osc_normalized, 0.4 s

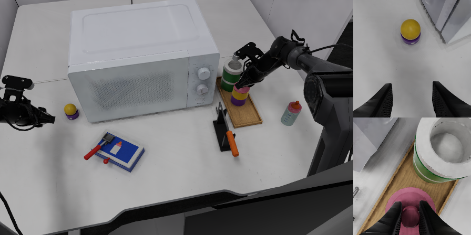R 462 -317 109, 38 22 -90, 50 -87 0, 18. L 407 337 149, 48 -21 -86, -40 -92 0, 40. Camera -142 37 796, 58 -12 -80, -19 -98 0

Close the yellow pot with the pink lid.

[0.001, 0.000, -0.003, 0.000, -0.010, -0.006, 0.19, 0.000, 0.000, 0.000, 0.000, 0.000, 0.000, 0.21]
